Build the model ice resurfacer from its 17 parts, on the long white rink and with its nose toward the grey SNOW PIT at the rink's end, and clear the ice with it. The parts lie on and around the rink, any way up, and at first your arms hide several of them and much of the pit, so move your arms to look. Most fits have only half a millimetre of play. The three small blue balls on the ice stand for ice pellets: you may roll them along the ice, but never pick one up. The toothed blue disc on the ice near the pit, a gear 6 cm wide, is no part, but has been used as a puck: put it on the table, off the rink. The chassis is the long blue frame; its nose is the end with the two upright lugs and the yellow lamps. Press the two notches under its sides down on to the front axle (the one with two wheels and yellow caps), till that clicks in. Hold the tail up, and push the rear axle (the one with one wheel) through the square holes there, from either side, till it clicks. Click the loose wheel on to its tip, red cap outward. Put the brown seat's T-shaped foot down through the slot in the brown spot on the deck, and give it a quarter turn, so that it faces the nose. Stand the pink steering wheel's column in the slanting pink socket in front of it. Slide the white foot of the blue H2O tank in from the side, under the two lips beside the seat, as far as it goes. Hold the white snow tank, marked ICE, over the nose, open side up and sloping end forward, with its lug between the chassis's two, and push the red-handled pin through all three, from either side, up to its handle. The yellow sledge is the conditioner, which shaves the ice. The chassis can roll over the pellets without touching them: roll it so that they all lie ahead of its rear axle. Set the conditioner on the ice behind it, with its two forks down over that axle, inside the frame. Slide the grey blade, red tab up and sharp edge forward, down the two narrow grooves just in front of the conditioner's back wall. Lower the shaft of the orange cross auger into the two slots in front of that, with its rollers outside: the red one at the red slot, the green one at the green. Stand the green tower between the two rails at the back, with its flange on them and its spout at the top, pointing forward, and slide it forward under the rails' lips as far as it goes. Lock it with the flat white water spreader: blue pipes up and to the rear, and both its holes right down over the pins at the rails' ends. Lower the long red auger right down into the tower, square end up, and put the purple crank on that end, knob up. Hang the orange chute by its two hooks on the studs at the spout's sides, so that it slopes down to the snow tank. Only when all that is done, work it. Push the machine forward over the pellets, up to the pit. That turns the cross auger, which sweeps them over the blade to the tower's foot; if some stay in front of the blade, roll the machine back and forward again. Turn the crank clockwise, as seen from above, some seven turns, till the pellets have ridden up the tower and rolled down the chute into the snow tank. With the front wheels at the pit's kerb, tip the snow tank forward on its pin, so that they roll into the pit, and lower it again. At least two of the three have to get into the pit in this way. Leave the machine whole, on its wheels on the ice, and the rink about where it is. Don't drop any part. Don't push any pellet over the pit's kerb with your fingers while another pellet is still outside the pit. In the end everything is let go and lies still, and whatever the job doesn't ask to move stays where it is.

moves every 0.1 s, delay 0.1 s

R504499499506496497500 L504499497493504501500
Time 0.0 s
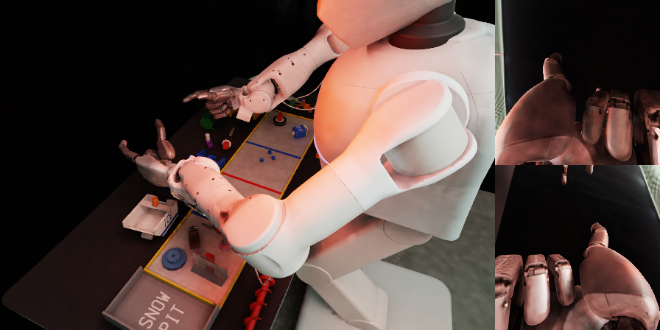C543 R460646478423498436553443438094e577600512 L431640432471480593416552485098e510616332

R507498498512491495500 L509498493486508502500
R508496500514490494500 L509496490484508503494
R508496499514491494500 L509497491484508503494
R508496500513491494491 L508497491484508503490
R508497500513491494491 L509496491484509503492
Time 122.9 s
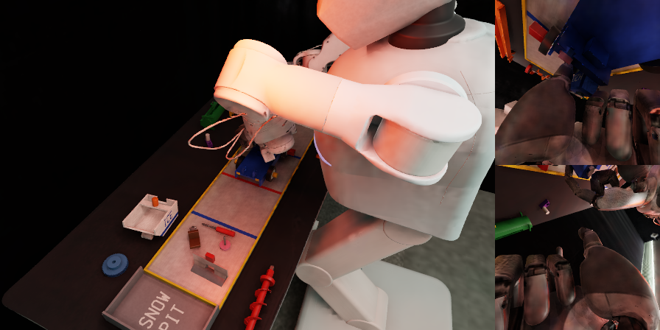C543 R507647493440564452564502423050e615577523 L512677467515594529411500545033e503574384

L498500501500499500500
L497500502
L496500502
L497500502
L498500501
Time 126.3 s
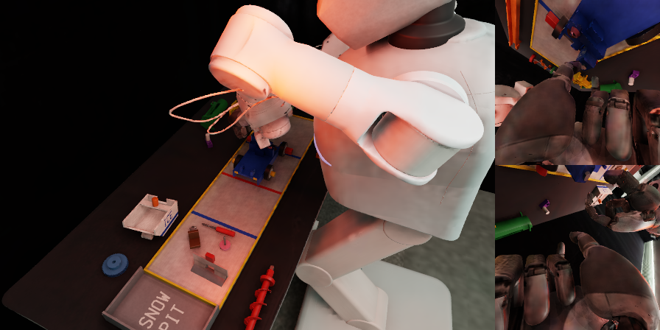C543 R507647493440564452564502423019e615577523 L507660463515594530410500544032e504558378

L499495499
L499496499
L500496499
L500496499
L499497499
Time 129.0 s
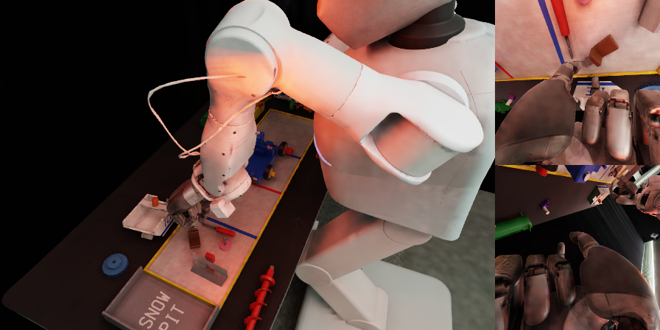C543 R507647493440564452564502423019e614577523 L464679387503599490403500477032e503553369

hold
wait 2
R500503503502498499500e499500500
R498512512508494497500e496501500
R497522524514489494500e492502501
R500531536518486490500e489502501
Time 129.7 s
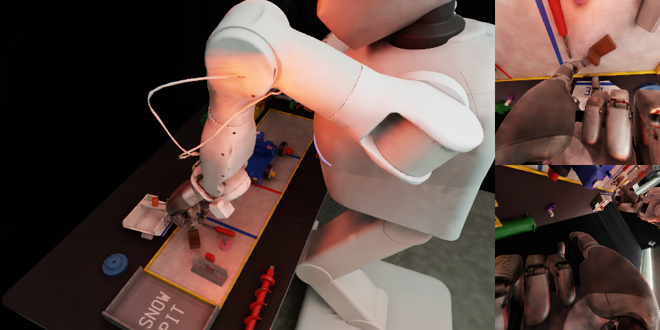C543 R506651497446570454569507428019e613577523 L464679387502599490403500477032e503553369

R505537548521485487500e487503501
R510537556521486484500e486503501
R516534559519489481500e486503500
R518527557516492482500e488503500
R517518547512495485500e490502500
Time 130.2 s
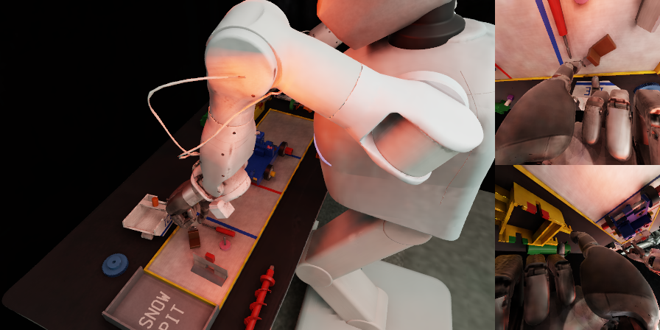C543 R512671529483596478587505452019e606579523 L464679387502599490403500477032e503553369

R512510527507498491500e494501500
R504503509503499497500e498500500
hold
hold
hold
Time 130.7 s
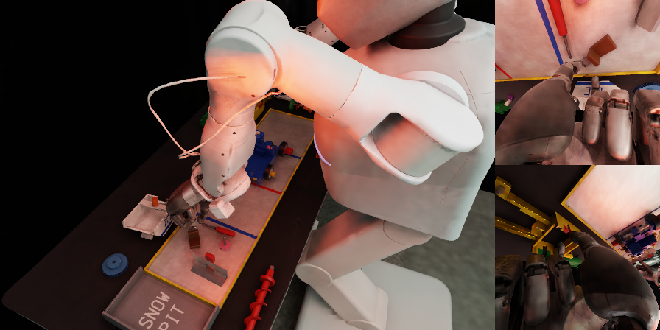C543 R515674536491598484589501454019e604580523 L464679387502599490403500477032e503553369

hold
R499506499
R499512499
R499511498
R499510498
R499511498500501499500
R500511498
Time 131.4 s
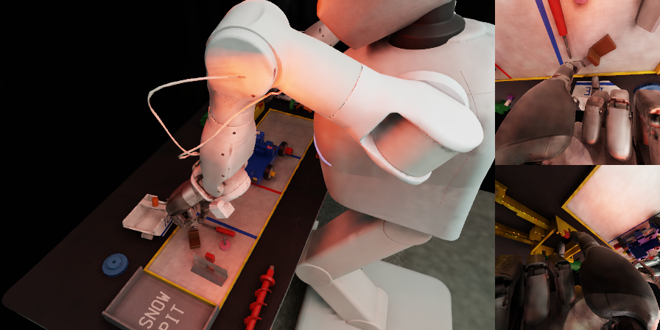C543 R515679535492598484588500453019e601582523 L464679387502599490403500477032e503553369

R500509498
R499508499
R499505500
R500502499500500500480
R501501499500500500480
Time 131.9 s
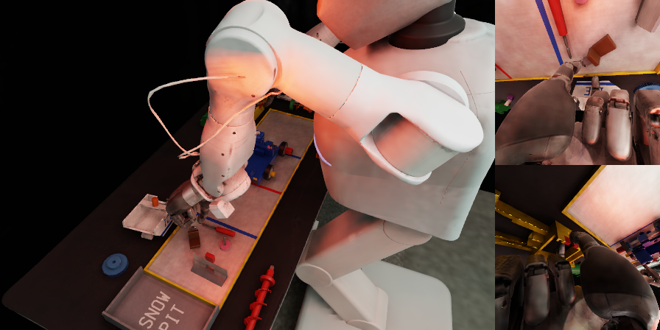C543 R514682534492598485588500453012e599583522 L464679387502599490403500477032e503553369

hold
hold
hold
R500485500
R500470500
R498479502
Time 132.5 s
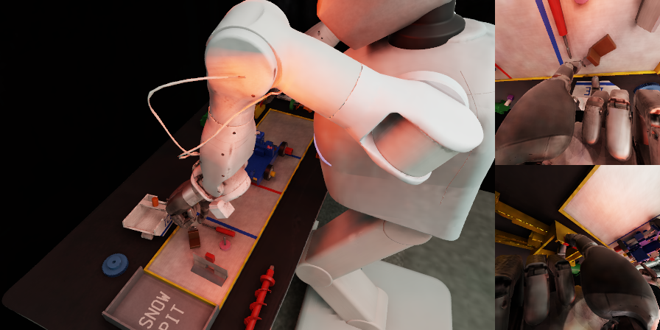C543 R515677534493598484589499454004e601582523 L464679387502599490403500477032e503553369

R499494502
hold
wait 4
R499500499e500500500
R499500495500499501498e499498500
R499500489501497502498e498495500
